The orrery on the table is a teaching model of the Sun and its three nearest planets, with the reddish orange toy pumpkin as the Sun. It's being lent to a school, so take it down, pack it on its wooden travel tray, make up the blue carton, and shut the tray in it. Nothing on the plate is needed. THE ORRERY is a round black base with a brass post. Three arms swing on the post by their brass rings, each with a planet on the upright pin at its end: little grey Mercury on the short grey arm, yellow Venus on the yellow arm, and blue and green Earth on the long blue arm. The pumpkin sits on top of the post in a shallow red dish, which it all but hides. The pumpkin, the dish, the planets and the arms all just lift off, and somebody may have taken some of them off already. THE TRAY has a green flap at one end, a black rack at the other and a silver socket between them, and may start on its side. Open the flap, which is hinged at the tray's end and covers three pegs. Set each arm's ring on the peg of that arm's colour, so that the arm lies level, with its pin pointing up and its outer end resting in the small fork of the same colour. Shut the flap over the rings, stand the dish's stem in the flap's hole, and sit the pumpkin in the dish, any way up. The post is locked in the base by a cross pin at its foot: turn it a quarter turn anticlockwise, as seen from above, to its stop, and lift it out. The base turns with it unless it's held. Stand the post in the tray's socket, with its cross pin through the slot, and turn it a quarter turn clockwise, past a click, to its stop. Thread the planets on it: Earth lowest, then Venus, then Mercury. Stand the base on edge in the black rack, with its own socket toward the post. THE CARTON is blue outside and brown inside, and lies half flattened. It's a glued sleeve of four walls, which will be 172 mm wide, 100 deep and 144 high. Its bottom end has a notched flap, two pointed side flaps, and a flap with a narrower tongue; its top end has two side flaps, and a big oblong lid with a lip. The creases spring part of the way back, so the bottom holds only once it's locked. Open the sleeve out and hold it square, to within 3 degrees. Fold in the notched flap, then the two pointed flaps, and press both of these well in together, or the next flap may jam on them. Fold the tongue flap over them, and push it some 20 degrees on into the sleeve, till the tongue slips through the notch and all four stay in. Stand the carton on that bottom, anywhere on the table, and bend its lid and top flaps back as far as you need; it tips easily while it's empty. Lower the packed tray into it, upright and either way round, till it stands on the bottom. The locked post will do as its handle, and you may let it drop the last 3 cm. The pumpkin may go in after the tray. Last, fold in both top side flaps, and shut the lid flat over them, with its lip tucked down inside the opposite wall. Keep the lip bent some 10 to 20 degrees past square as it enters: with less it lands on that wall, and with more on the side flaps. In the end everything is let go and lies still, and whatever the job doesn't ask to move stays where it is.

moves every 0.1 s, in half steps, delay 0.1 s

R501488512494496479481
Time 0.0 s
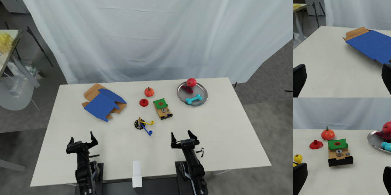C556 R556721335481524595598508518100 L411722328467524591594503533100

R500474526488490459481
R500462540485486442489
R500456548488482437500
R497464556488480435500
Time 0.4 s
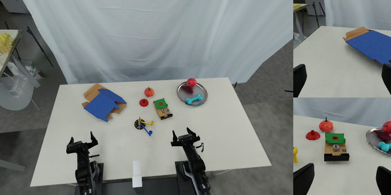C556 R557717339483538591596486523081 L411722328467524591594503533100

R493472560488478435500
R486482567488474435500
R481486573488474435500
R477494578490472437500
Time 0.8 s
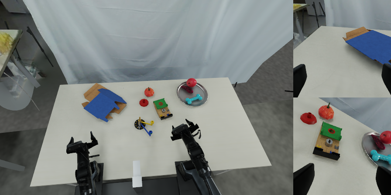C556 R555714349487551585582457538081 L411722328467524591594503533100

R474498582490472439500
R472510586489472441500
R466518587489468441500
R460528587489466441500
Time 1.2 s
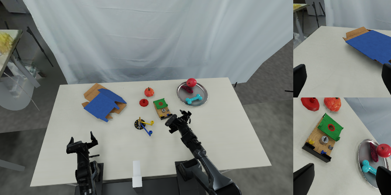C556 R551715363493560579557437553081 L411722328467524591594503533100

R456534586489464441500
R452544586491462441500
R450552586493462441500
R446564583493460443500
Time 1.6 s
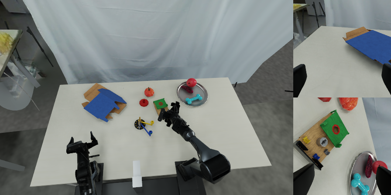C556 R543723377497567574522428566081 L411722328467524591594503533100

R442570581493460445500
R445568571492464451500
R450564562494466455500
R464548545497472466500
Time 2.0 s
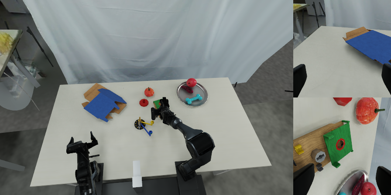C556 R533734389500571570488431571081 L411722328467524591594503533100

R477536534498480474500
R490518521499490484500
R497506512501496492500
R501500506
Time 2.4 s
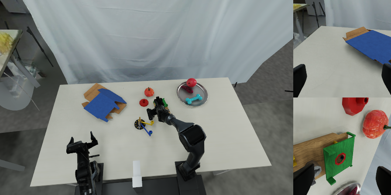C556 R530739392501572569475433570081 L411722328467524591594503533100

R504500504
R504500504
R504500504
R502500504
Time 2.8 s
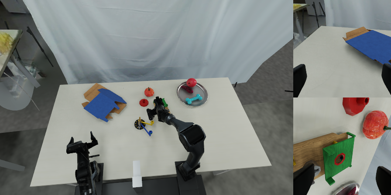C556 R530739393501572569474433570081 L411722328467524591594503533100

hold
hold
hold
hold
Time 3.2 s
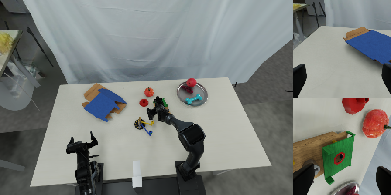C556 R530739393502572569474433570081 L411722328467524591594503533100

R505518516
R509534533500502500500
R510546543502502500500
R510548543502504500500
